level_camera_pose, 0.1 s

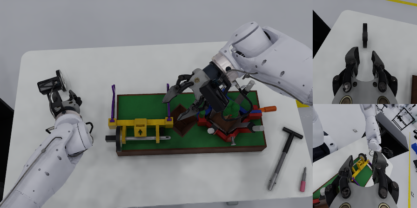R 41 701 288, -79 29 -54, -61 -46 65, 50. L -308 957 445, -30 50 81, 94 -1 35, 34. Camera 1019, 0 92 39, 100 0 0
R510675322421529446439454565050 L423739361470550581594499535034

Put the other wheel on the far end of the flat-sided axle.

R510675322421529446439454564051 L422740362470550581594499535034
